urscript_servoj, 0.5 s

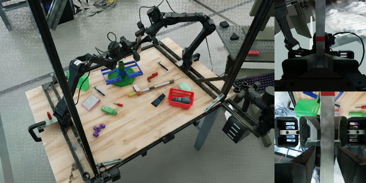R joints -41 67 58 -25 -34 141, 153 -137 278, 3 89 -45, -95 -11 -28, 28. L joints 20 129 83 58 17 13, 160 -148 254, 3 -98 22, 95 10 28, 14. Camera -791 462 1036, 57 -36 -74, -53 -85 0
servoj([-0.7093, 1.1690, 1.0126, -0.4288, -0.5998, 2.4656]) # right
rq_move(167) # right
servoj([0.3432, 2.2559, 1.4535, 1.0082, 0.2968, 0.2292]) # left
rq_move(210) # left

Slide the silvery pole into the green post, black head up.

servoj([-0.7734, 1.1146, 1.0305, -0.5281, -0.6519, 2.4212]) # right
rq_move(166) # right
servoj([0.3430, 2.2541, 1.4552, 1.0142, 0.2994, 0.2289]) # left
rq_move(255) # left
